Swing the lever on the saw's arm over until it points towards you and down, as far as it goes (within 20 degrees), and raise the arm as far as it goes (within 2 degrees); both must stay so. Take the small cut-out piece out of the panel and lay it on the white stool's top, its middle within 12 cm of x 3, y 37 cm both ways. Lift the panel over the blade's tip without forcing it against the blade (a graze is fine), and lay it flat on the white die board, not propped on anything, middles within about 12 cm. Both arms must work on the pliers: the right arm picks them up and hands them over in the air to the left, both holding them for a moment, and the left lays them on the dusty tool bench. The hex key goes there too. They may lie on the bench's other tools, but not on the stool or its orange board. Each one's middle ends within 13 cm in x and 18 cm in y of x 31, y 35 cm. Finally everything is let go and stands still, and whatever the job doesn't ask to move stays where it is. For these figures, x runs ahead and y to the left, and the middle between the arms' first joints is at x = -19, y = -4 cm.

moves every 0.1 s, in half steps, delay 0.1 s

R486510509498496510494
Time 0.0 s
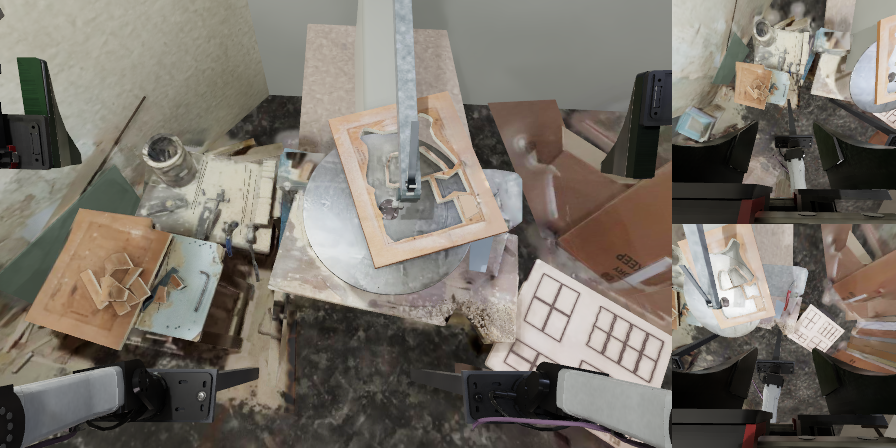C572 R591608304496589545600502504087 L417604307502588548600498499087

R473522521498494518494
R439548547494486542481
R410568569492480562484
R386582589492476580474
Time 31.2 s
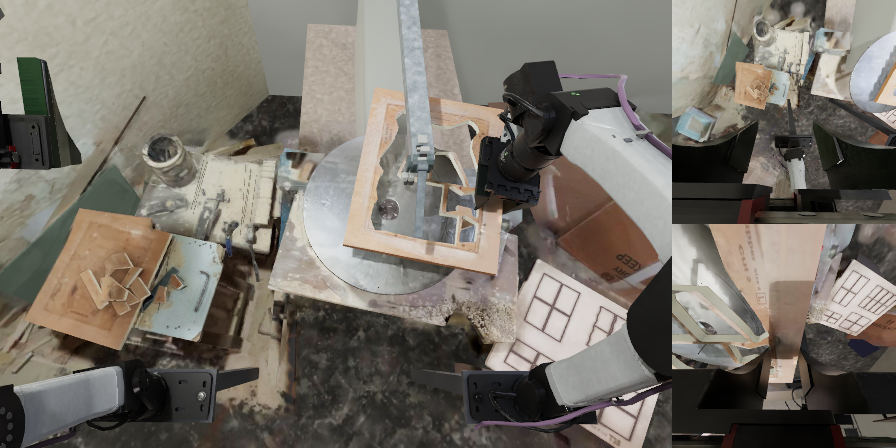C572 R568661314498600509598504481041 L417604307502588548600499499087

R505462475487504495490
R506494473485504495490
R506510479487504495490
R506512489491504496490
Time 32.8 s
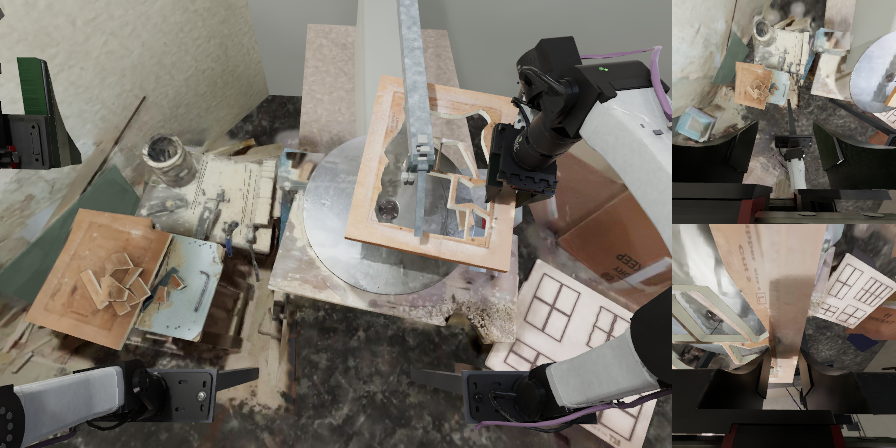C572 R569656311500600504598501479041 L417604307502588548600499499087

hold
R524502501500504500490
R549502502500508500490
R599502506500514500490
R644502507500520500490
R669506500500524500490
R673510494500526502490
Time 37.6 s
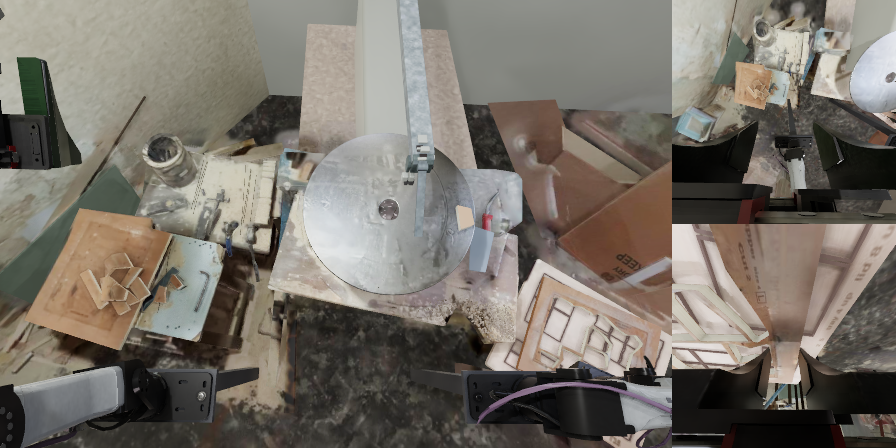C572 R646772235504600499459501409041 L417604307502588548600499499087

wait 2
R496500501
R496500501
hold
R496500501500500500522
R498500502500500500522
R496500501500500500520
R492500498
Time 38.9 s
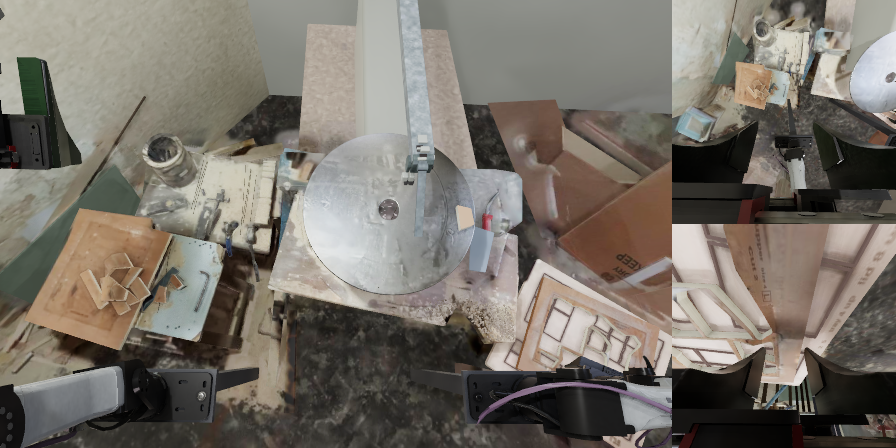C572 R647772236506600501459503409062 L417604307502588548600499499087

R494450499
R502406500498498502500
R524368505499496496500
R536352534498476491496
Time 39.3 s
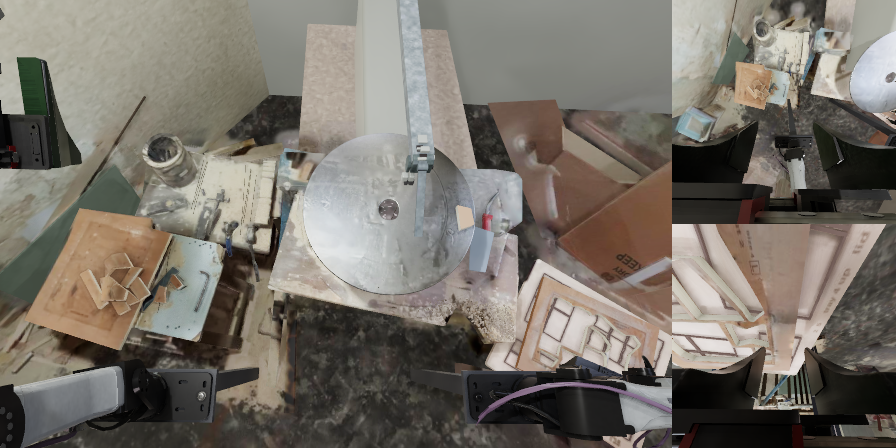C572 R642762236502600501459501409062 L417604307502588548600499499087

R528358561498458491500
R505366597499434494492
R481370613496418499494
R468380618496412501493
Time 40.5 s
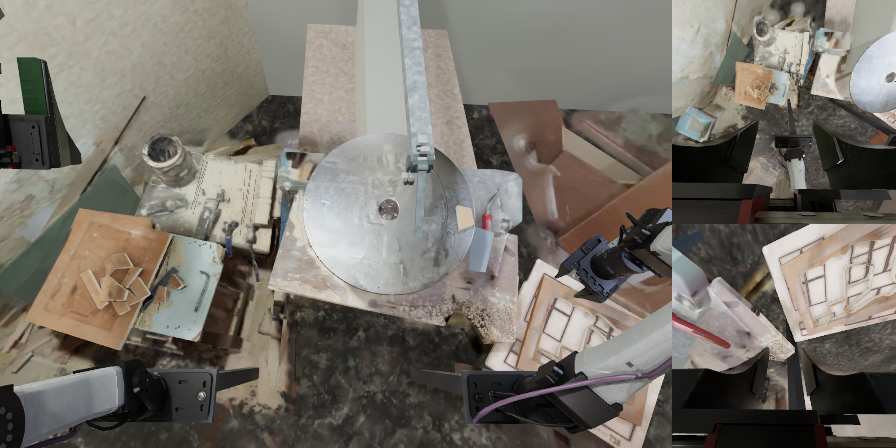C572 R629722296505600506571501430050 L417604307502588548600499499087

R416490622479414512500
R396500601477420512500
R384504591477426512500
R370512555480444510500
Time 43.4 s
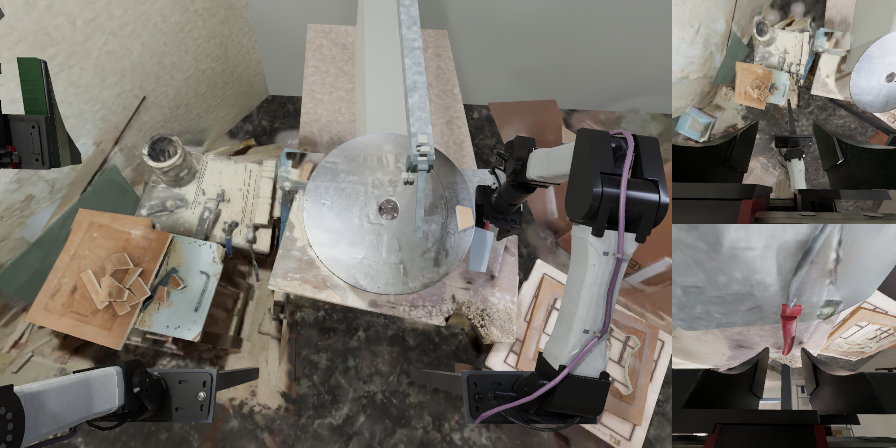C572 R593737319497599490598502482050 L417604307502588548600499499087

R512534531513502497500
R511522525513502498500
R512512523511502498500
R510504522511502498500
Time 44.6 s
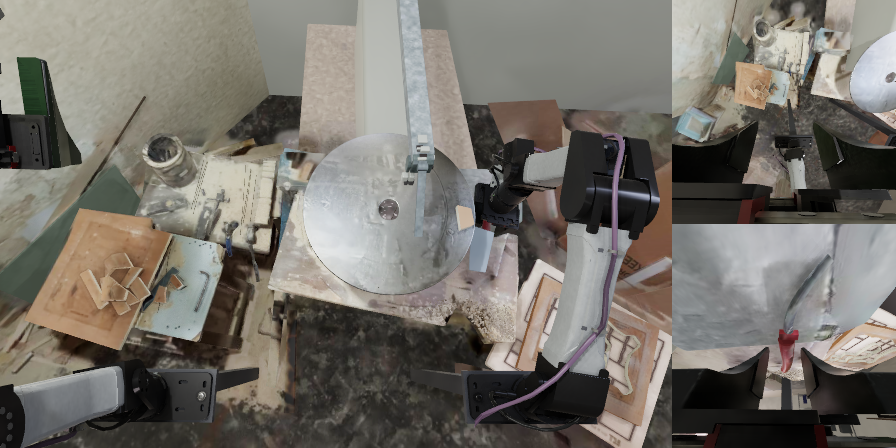C572 R595742324498600497598502481050 L417604307502588548600499499087

R499498494
R499498494
R499498494
R501498494
R501498496
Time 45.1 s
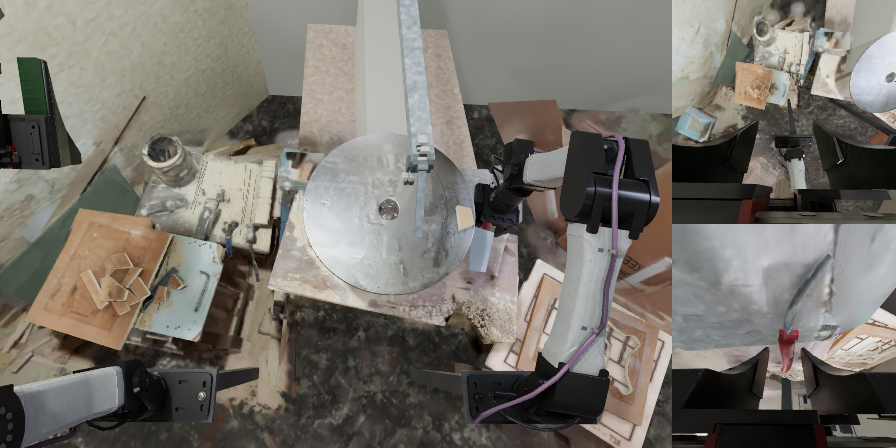C572 R594742324498600497598502481050 L417604307502588548600499499087

hold
hold
hold
R500498502500500500460
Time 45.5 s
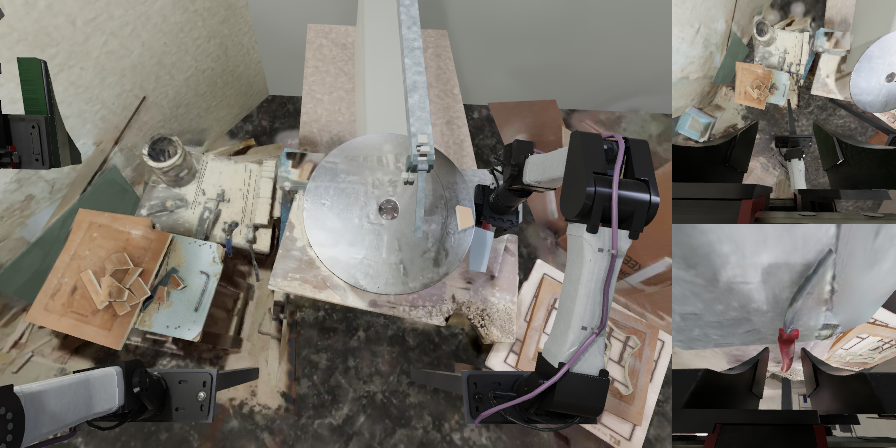C572 R594742323497600496598502481050 L417604307502588548600499499087

R500498502500500500460
R500498502500500500466
R500498502500500500480
R500498502500500500480
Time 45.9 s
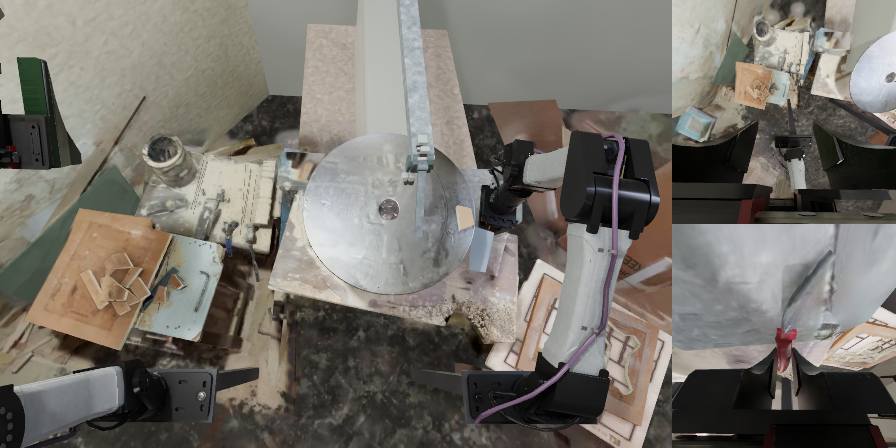C572 R595742323498600496598502481020 L417604307502588548600499499087

R500498502500500500480
R507476504
R515454505
R527412508
R538370512502498500490
R539330510513496498490
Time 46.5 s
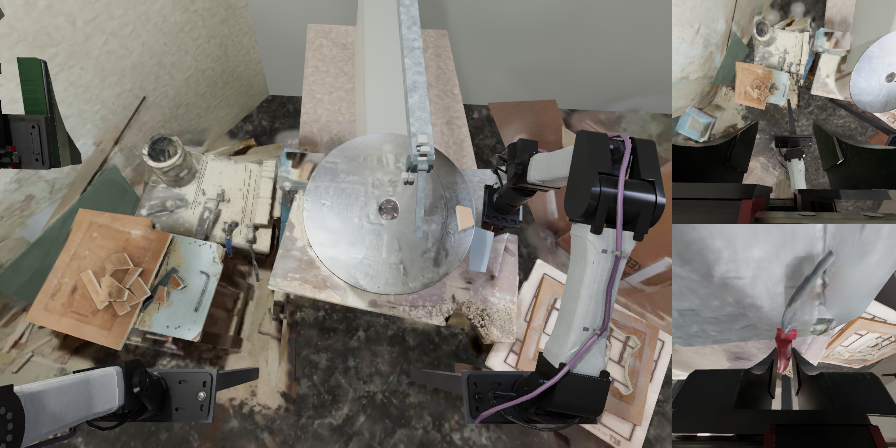C572 R597736323497600495598502479020 L417604307502588548600499499087

R534312503521494496490
R524308482526492495490
R519312477530492494490
R508318469531492498490
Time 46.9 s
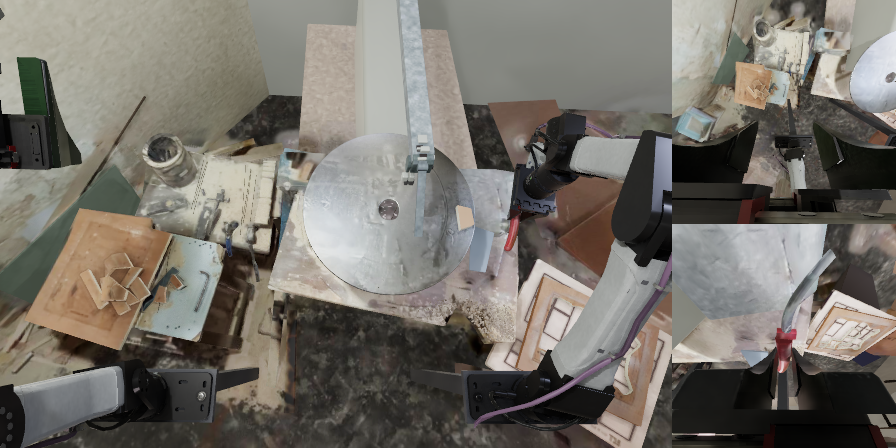C572 R602707323501600510598501479020 L417604307502588548600499499087

R501320467530492504490
R479326461528490514490
R461332451524488523490
R436344436517488536490
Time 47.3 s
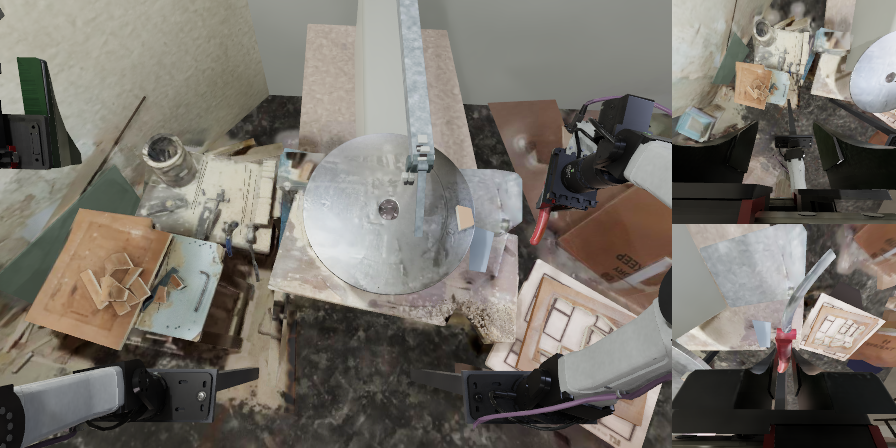C572 R602678319498596527598508480020 L417604307502588548600499499087

R417352426513486548490
R396362418507484557490
R385364415505482564490
R378356420506482569490 L515500507504498493500
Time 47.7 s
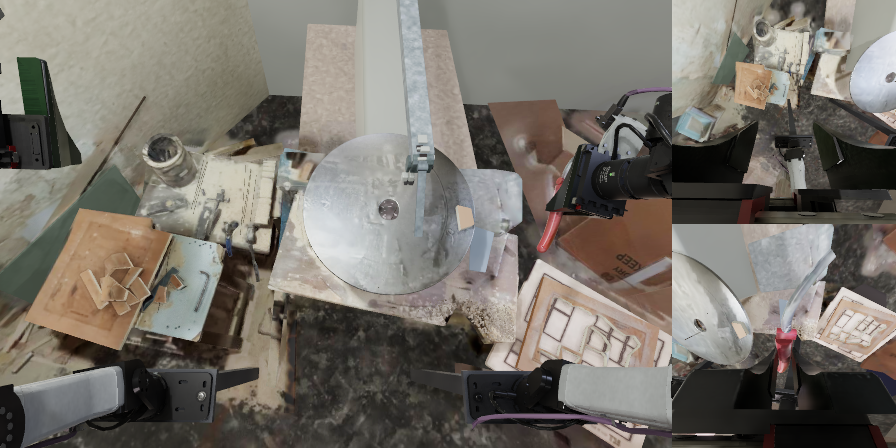C572 R590658307476592530594530483020 L417604307502588548600499499087

R375346423510484571490 L528502512508496483500
R373340423512486572490 L562504527517492465487
R370338418511486574490 L594504542529490447487
R368338418511486576490 L621494545538488432485
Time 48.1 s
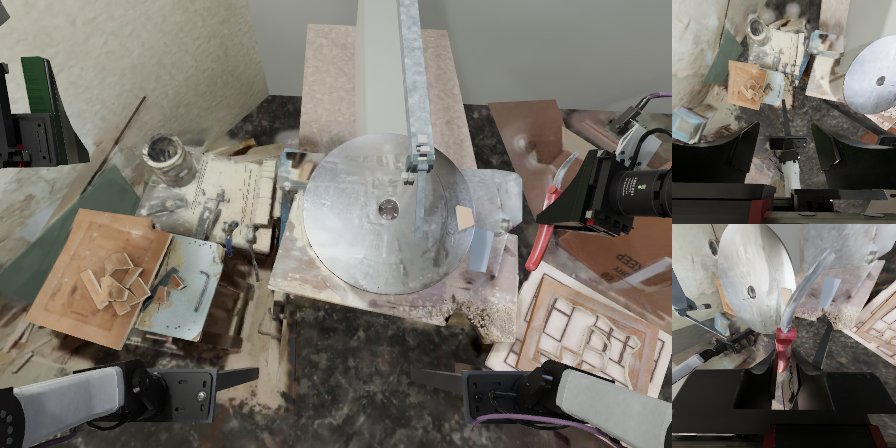C572 R574638296448580531581557490020 L422607308509586549599487503074

R365338419508488579490 L635480550544488423492
R355352430508488579490 L642468545541490417493
R347362438508488579490 L643460537536494411500
R352386456506488573490 L643456521529502408500
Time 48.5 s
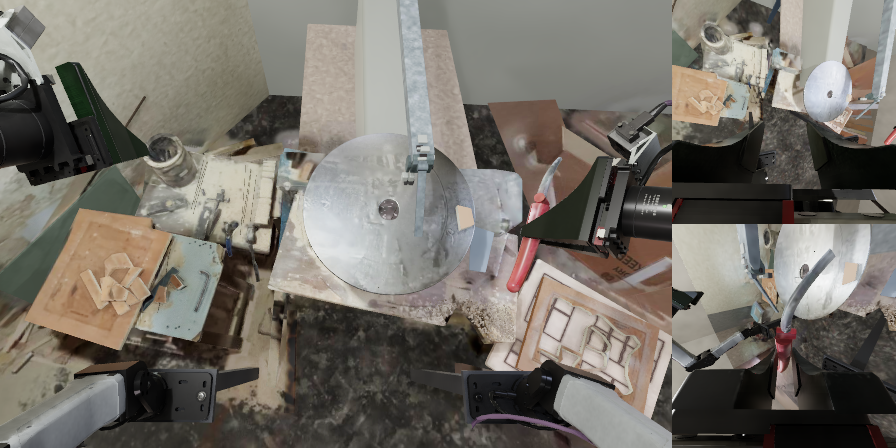C572 R555619285424558530560580494020 L441610311534571562588454505065

R368412475505490564490 L640454504525508405500
R383432503505494556490 L635450479519516406500
R390440520508496551490 L631446459513522407500
R387444532512496549490 L619444437506532409500
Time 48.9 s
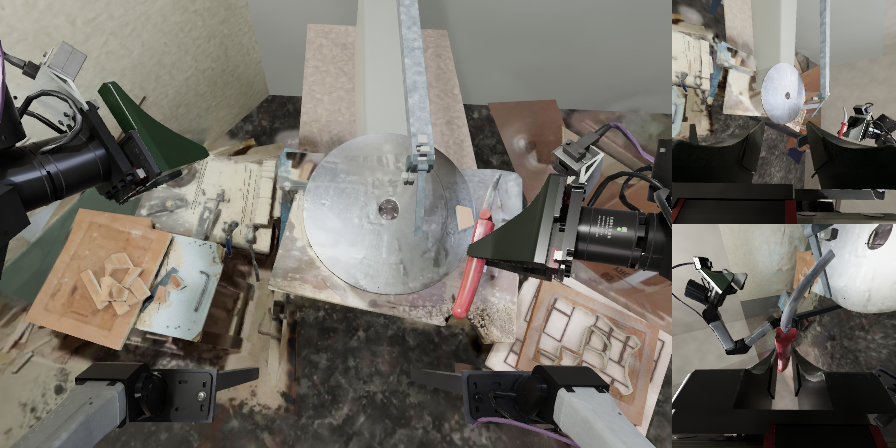C572 R535615278412540524539592491020 L460612308561548563561421502065

R386444540519498547490 L611446418501538413500
R380448549521502547490 L595456397494544419500
R373444554525504548490 L582462378491550425500
R370444557526506550490 L563464380490550437500
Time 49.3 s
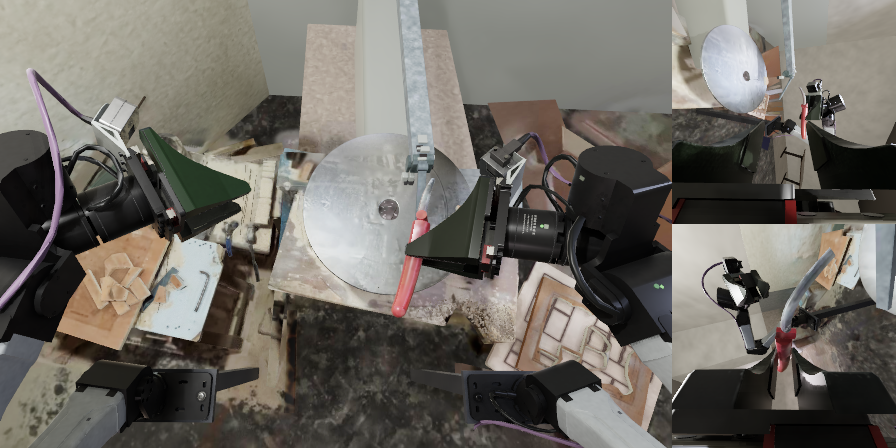C572 R516617280405527518525596487020 L475613294584524549526404501065

R372440558528506553490 L549468388493548445500
R400430549529508549490 L534466415496538458500
R427420540532508545490 L522470433498530469500
R460414527533508537490 L512466460504520478500
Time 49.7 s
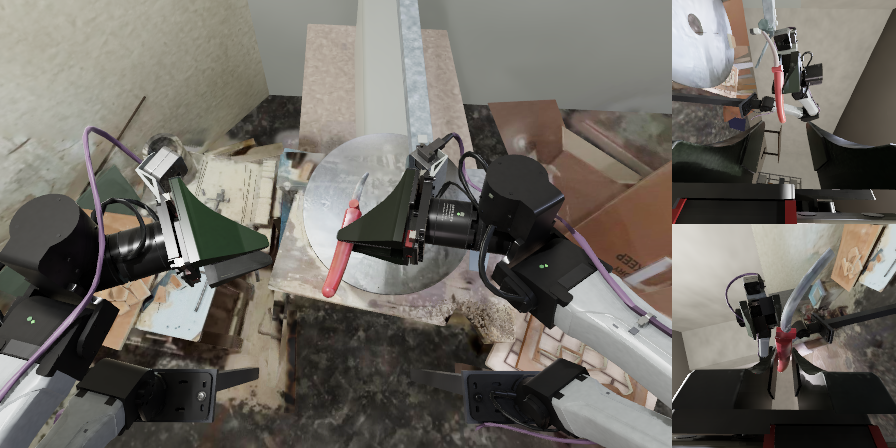C572 R499620286403516519513598485020 L481613281595507531505400507065

R479418514532506531490 L506470473507512485500
R490430508528504524490 L504478482508508491500
R493440505525504519490 L503486484507506495500
R494446501523502517490 L503490486505506495500
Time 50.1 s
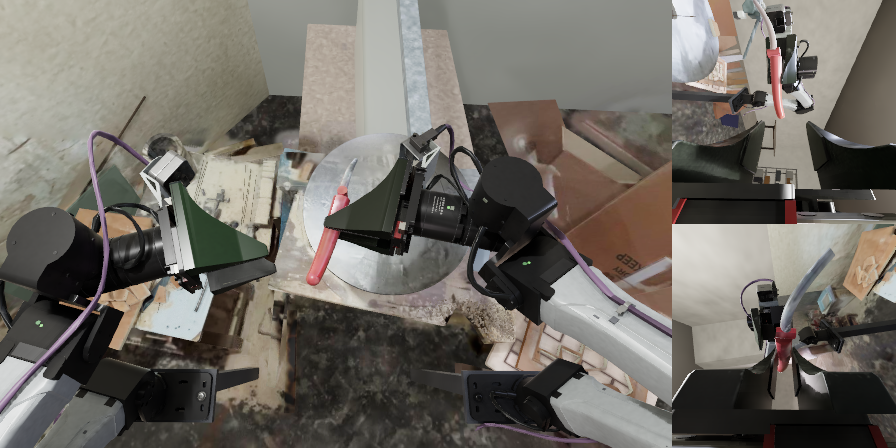C572 R497617288403509521507599489020 L482611279596503528501400506065

R494448501523502517490 L500492488505506497500
R494452499521500517490 L500494490505504497500
R496456501520500514490 L500496492
R498464502516500511490
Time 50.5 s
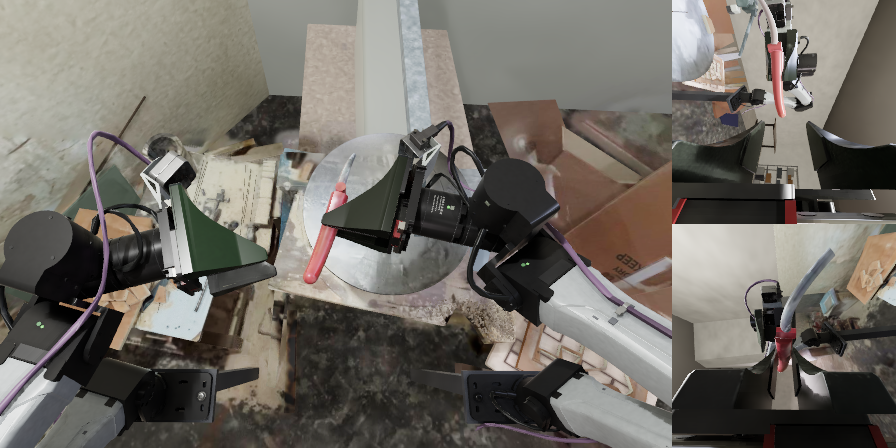C572 R496613288403504522503600494020 L482609278596500526499400504065

R500474500511500508490
R500482500507500506490
R500488500
R500494500
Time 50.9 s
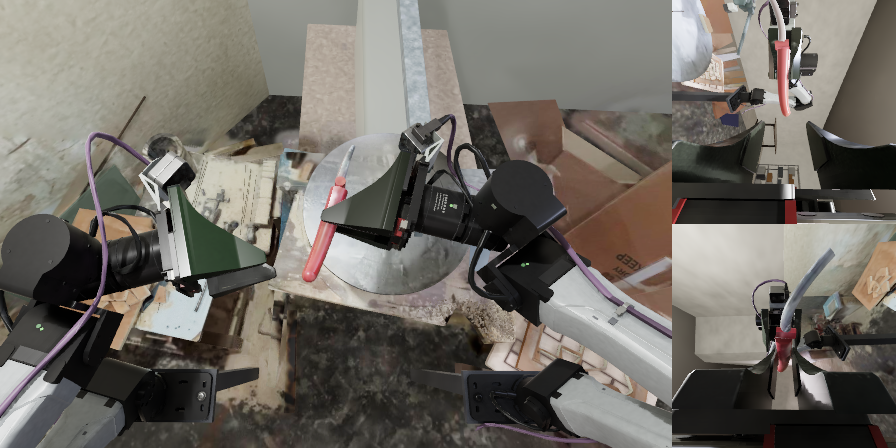C572 R496611288402500522500600498020 L482609277597500526499400503065

hold
hold
hold
L519502506
L537504508
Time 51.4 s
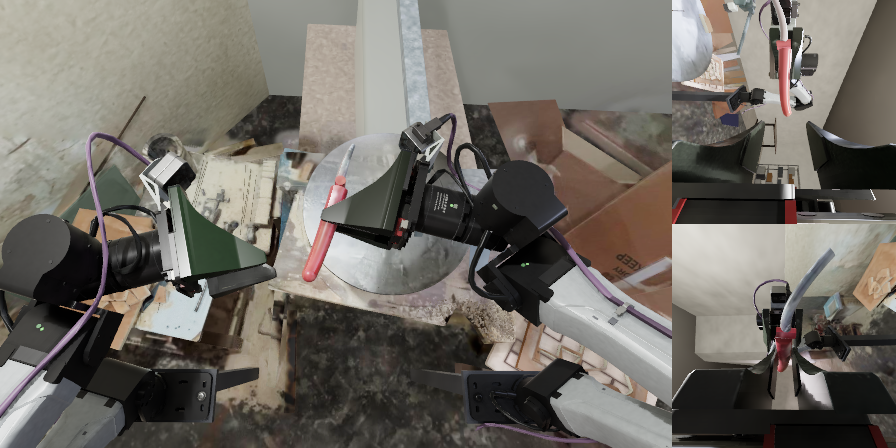C572 R496610288402500522500600498020 L483609276597500525499400503065

L560502516
L573502531502490500500
L565494540504486499500
L553482541509482496500
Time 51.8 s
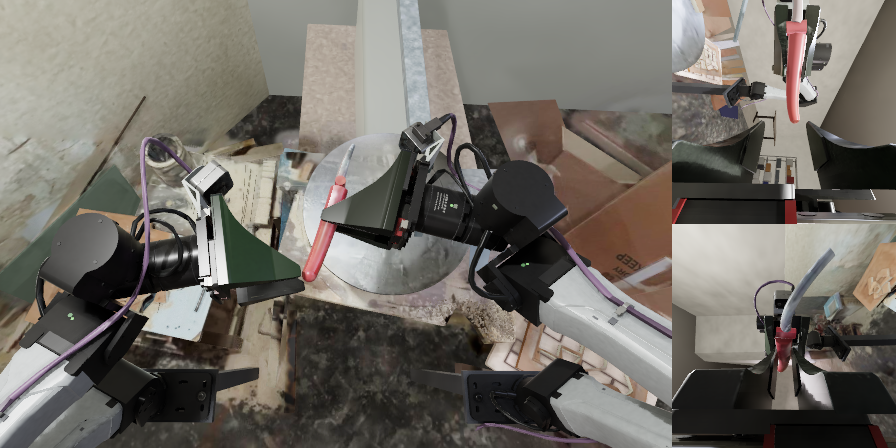C572 R496610288402500522500600499020 L495615274598504517503400509065

L527466540511482494500
L513464535511484494500
L504464529511486494500
L503466525511490494500
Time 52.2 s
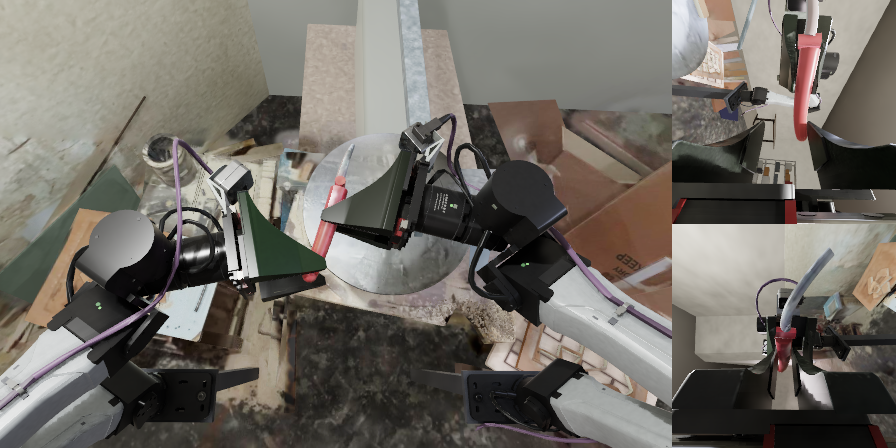C572 R496611288402500522500600498021 L497615277598504522503400508065

L504466521509492494460
L502466519509492496460
R500496500 L503478517507492497460
R500494500 L502504513500494502473
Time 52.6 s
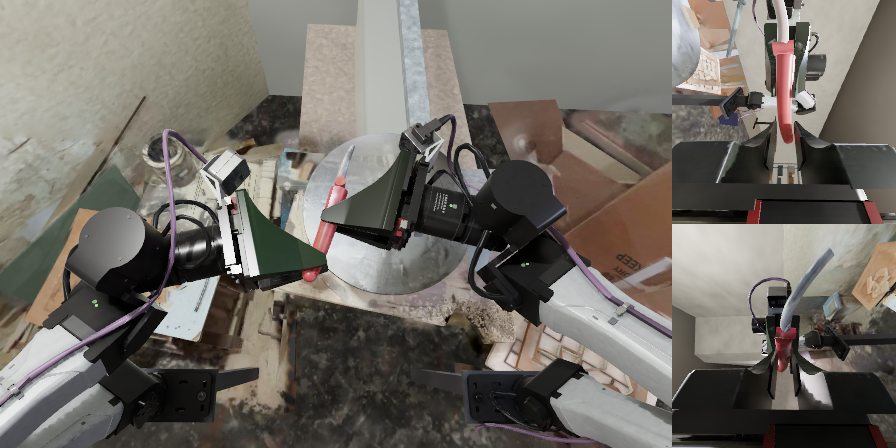C572 R496611288402501522500600498021 L498610279597500524499400503021

R500494500 L500506508500498502479
R500494500 L501506506500498502479
R500494500 L501504506500498502479
R500494498 L499504506
R500494498 L499504506
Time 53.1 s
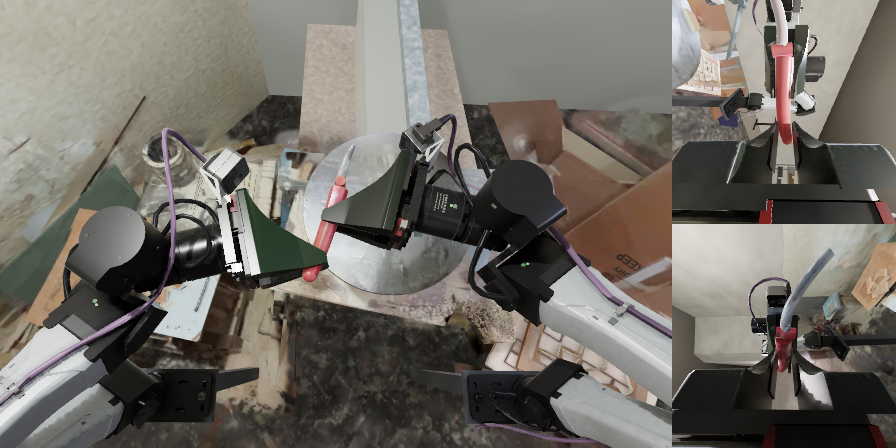C572 R496611288403501522500600498021 L498610279597500524499400503021

R498494498 L499504504
R498494498
R498494498
R498494498
R498494498
R498494498
R498494498
R498494498
R498494498
R498496498
R498496498
R500496498502500502534
R500496498502500500534
R500498500502500500527
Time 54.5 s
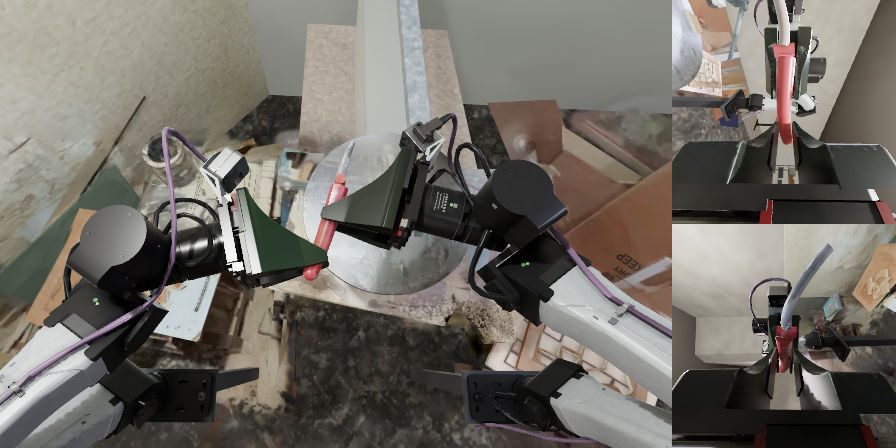C572 R496608288403498523498600499052 L498612280597502526501400504020

R504516501 L499490494
R502518500 L500490492
R502518500 L499490494
R502518500 L497490493
R526516495 L497490493
R548516487 L499490494
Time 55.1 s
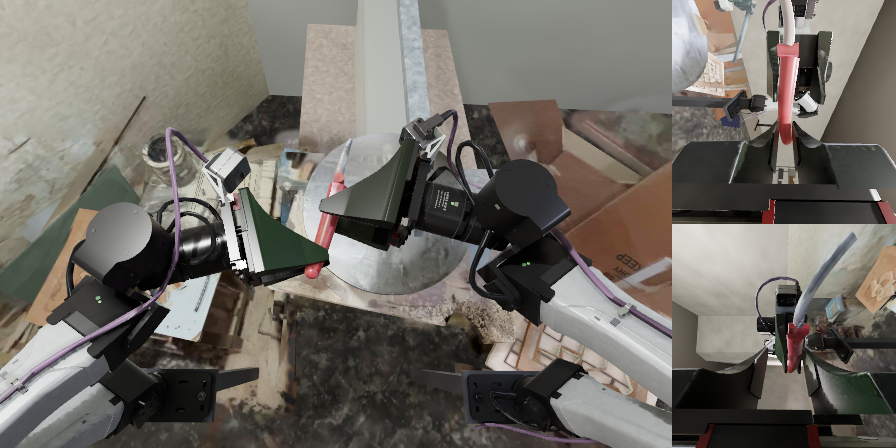C572 R496608288403498523498600500054 L498612280597502526501400504019

R588518477498498489500 L474492487
R617522475497500483500 L450494484
R616536483498502469500 L414504482501500506490
R598562489493500454500 L395518476501504515490
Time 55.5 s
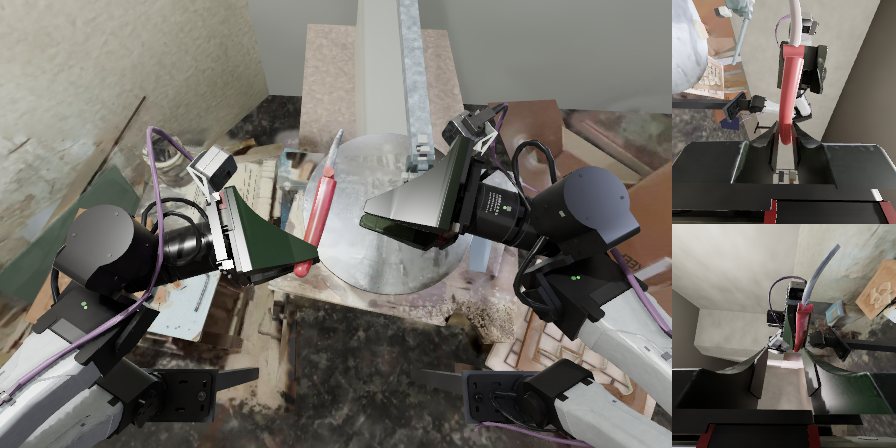C572 R512599286404493526497599513054 L491608281595500531499400501019

R580578500487498442500 L403540486498508530490
R575568505488500440500 L422552490496512540490
R580564500490500437500 L438546495499516545490
R585570495488502436500 L440548502503516547490
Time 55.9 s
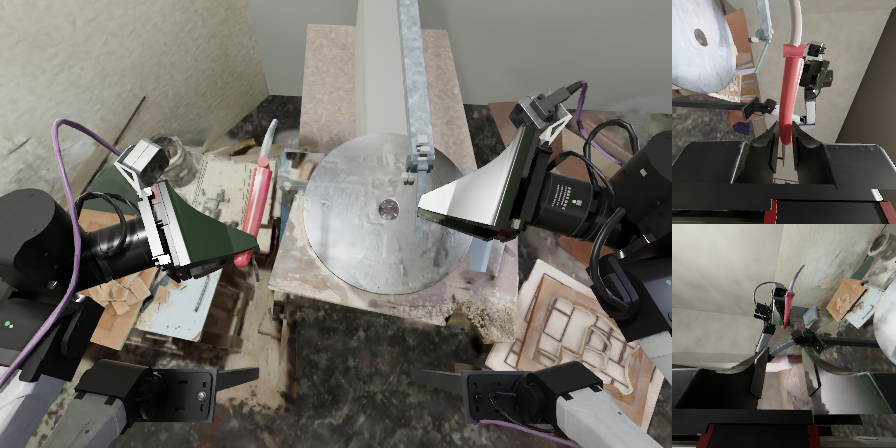C572 R525599289406513532521595521054 L475611285591515538516401500019

R601574496490504429500 L429562510503514556490
R612578492489504424500 L420570514501512564490
R626574491492506417500 L405590526504508572490
R638572485495508413500 L395606534506506581490
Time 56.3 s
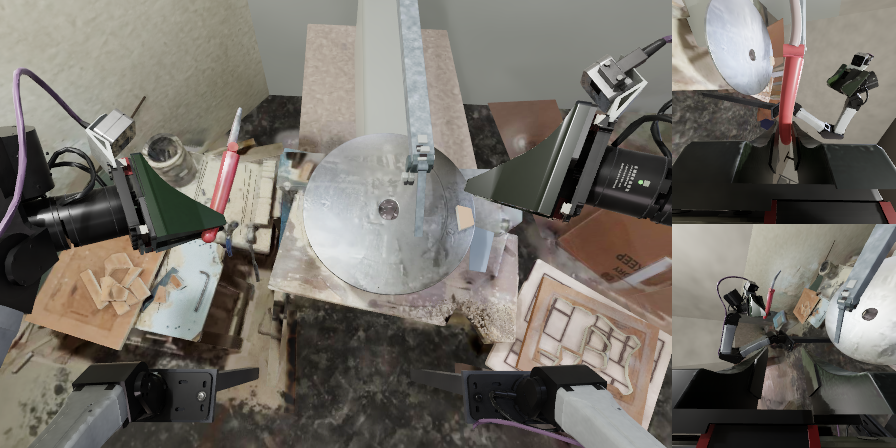C572 R541599295418538542552580529054 L462619294581543540547412500019

R645572481496508409500 L397630542506504579490
R649570479494508409500 L401644553507502577490
R653566482494508409500 L414656560506502569490
R656564485496510411500 L425668568508500561490
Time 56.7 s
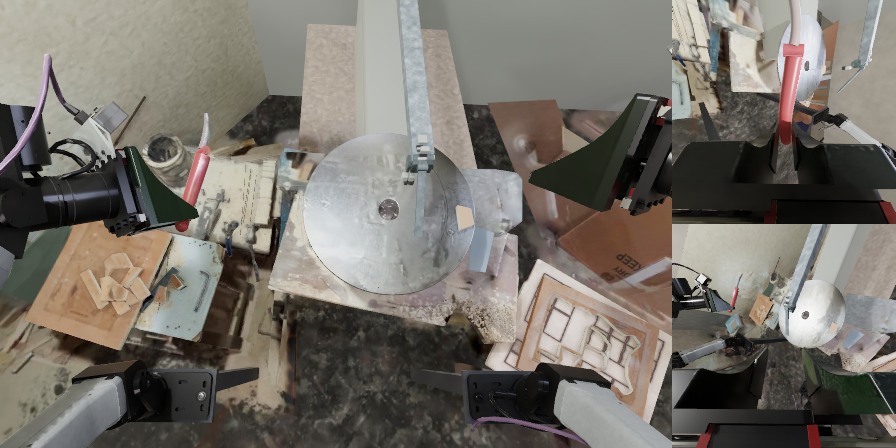C572 R563601298444561557583547531054 L447638302558570542578437500019

R646560485494510419500 L438680575510500553490
R632556484492508427500 L444678583515500548490
R602546482489504445500 L451670590517500544490
R578538479488504457500 L452664596522500543490
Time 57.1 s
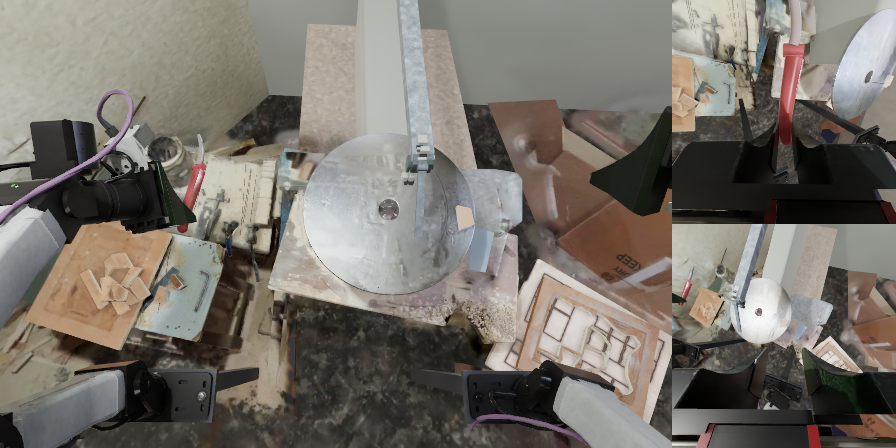C572 R583605300472571565595512528054 L438668310537584540591459503019

R549534479487502473500 L453662601524500544490
R531532480485500485500 L453662599524500544490
R520530480486502491500 L457660599522500541490
R516532481485502495500 L462660598523500537490
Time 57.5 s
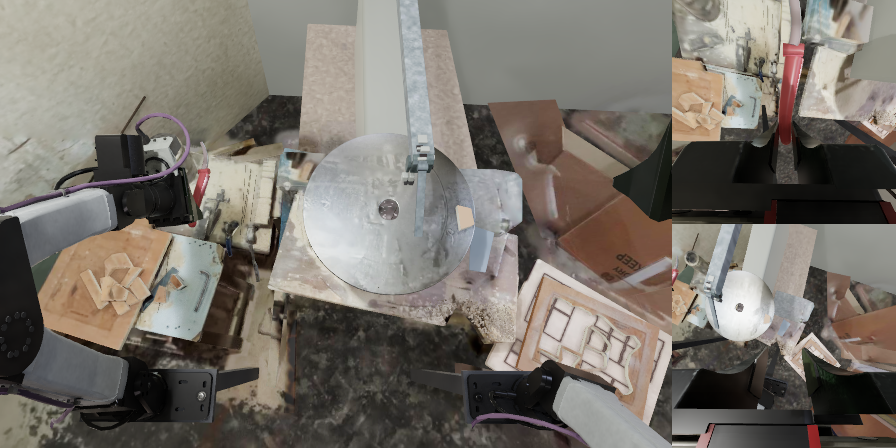C572 R587605300479573566596502528054 L431696322518589542598479503019

R514532482484502497500 L469654604522500533490
R514532482484502499500 L473644621525502530490
R509532484484502499500 L482640629526502524490
R503530484484502501500 L489642622523502517490
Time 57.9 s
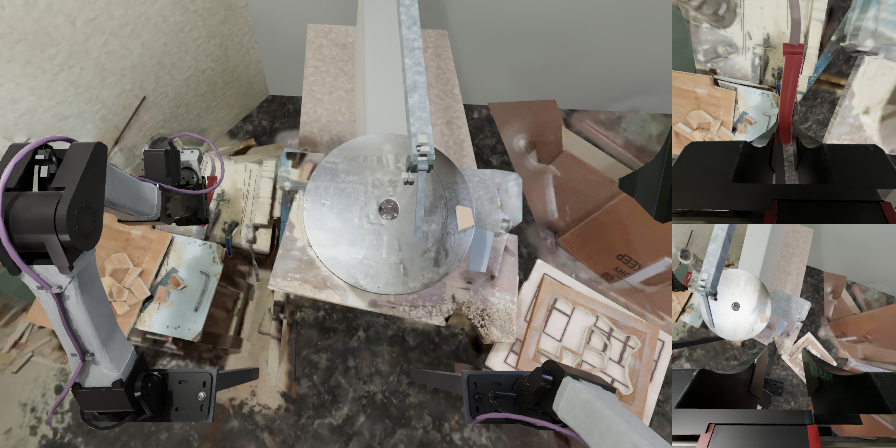C572 R589606300482573566596500527054 L427724334504589545600494503019

R499526485485500503500 L501650606516502511490
R496518489489500504500 L508656593511502506490
R497512493491500502500 L511656578507504504490
R498508498 L512656562
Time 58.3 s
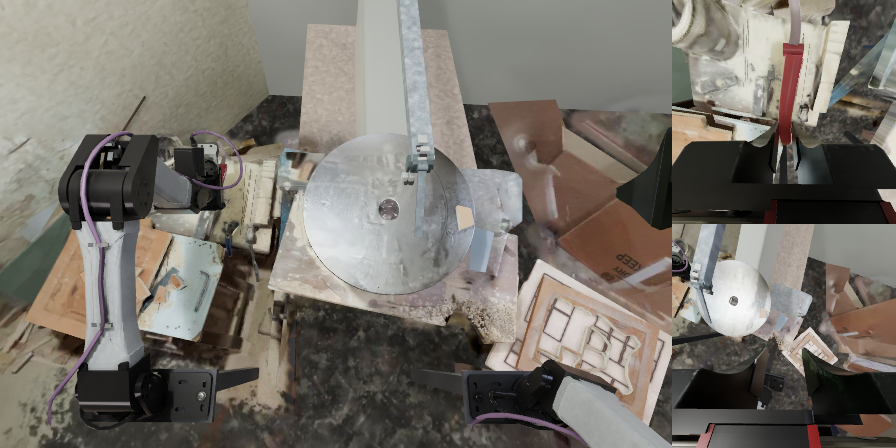C572 R589609298482577561596502527054 L427749352501586551600498503019

L509644535
L508638510
L508616483492502500490
L508600473490502500490
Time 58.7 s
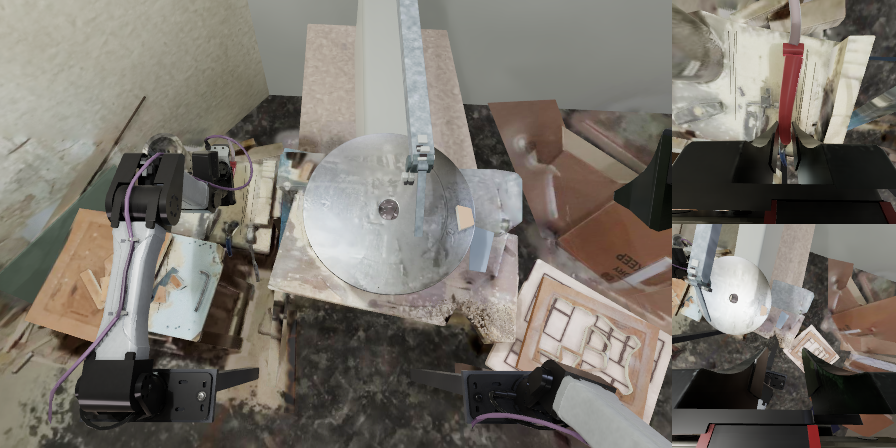C572 R589609297482578560596502527054 L427768362500583555600498502019

L507578467488502500490
L506564469490502500490
L508558469492502500490
L507558467492502500490
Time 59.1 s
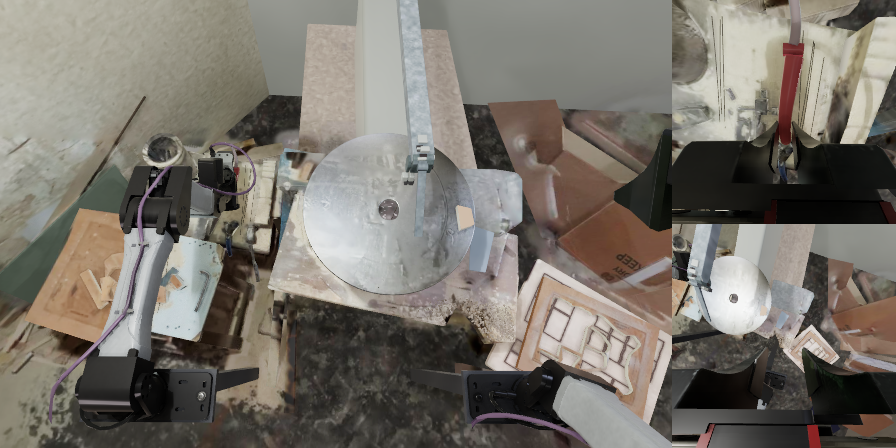C572 R589609297482578560596502527054 L427775362500584555600498502019

L507552465490502500490
L508544461490502500490
L508536463490502500490
L507532467492502500490
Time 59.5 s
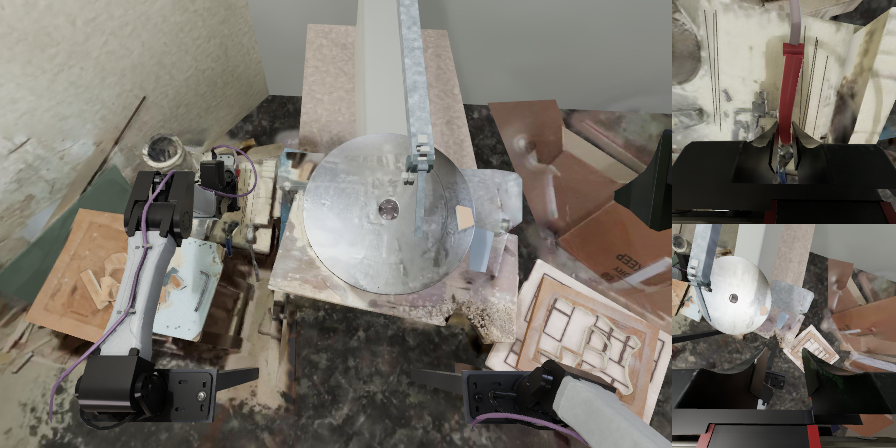C572 R589609297482578560596502527054 L427778361500584554600498502019

L507532467492502500490
L507532467492502500490
L506528469492502500490
L505520476494502499490
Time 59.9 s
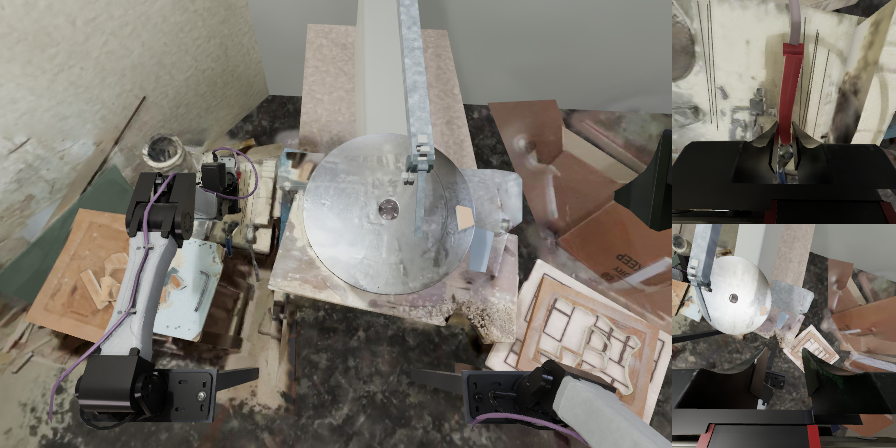C572 R589609297482578560596502527054 L428781359500585552600499502019

L502508490
hold
L499496504
L499496504
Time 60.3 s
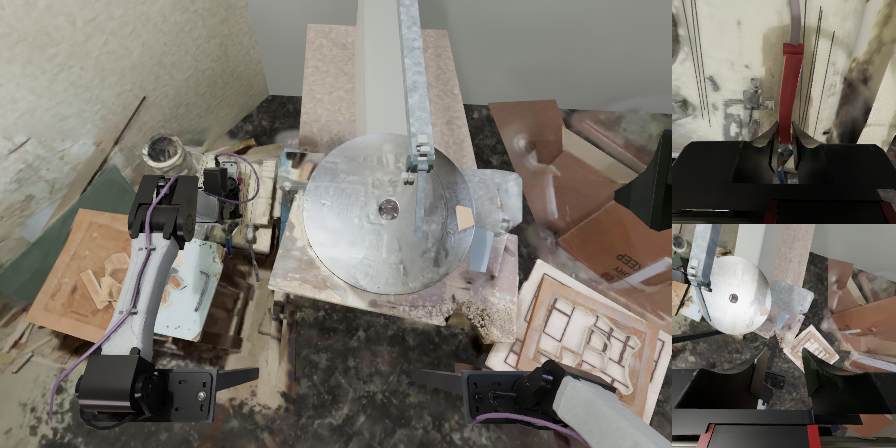C572 R589609297482578560596502527054 L428782357500586551600499502019

L500496502
L500496502
L500496502
L502496502
L502498502
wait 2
L502498502500500500514
L502498502500500500514
L500498502500500500512
hold
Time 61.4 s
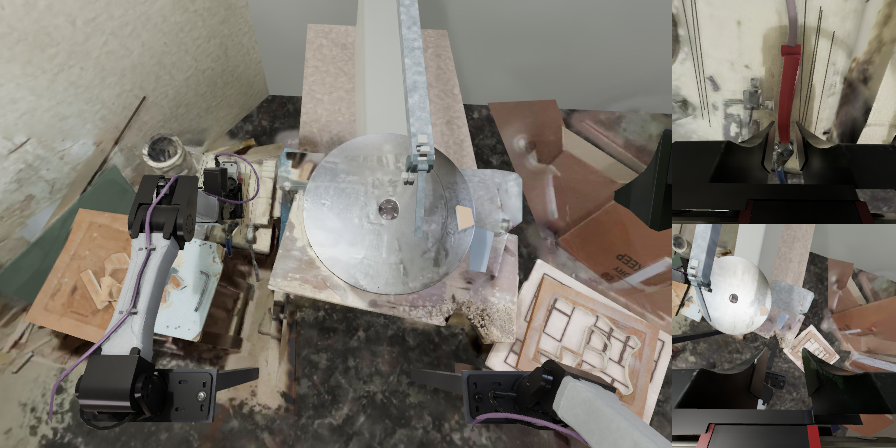C572 R589609297482578560596502526054 L428782357500586551600499502031

hold
hold
L500474498
L501450494
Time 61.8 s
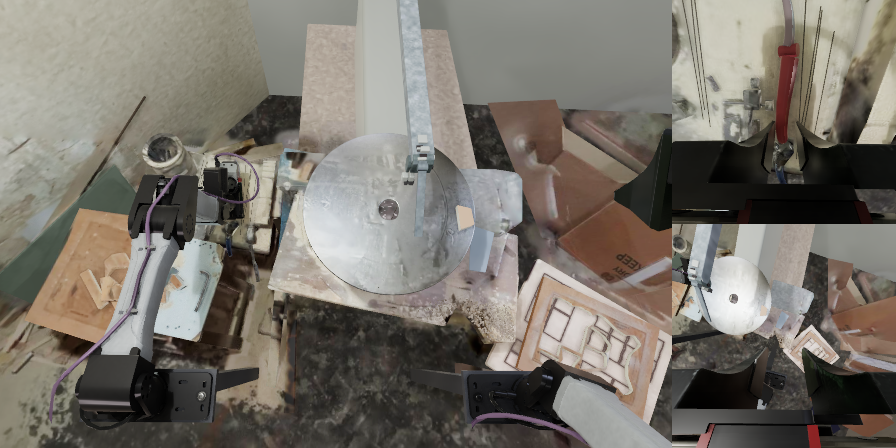C572 R589609297482578560596502526054 L428782356500586551600499502031

L500404478
L499362484508502500500
L498336471515504499507
L496334458520506500507
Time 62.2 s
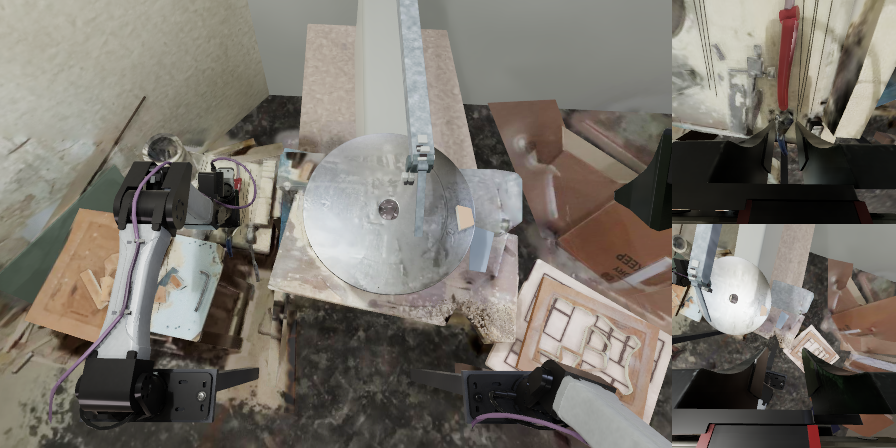C572 R589609297482578560596502526054 L428767345501589546600499501033

L498346432518508500510
L499360414516510499506
L506362411516510499508
L513356417516510499500
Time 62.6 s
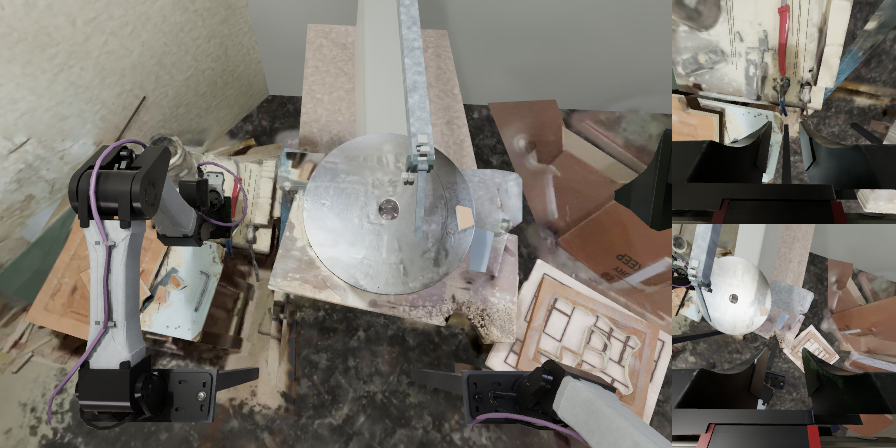C572 R589609297482578560596502526054 L429745327503588548600499497044

L529352428519510498506
L544352433517512497500
L565356432513512498500
L578364426508510500500
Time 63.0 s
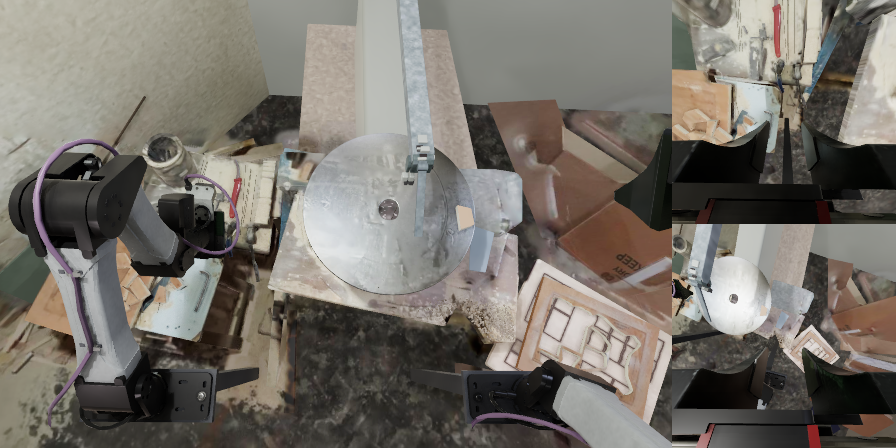C572 R589609297482578560596502526054 L434720314507584554599499489050

L586374420500506498500
L583388405489500502500
L577402393481494504500
L571412382476492507500
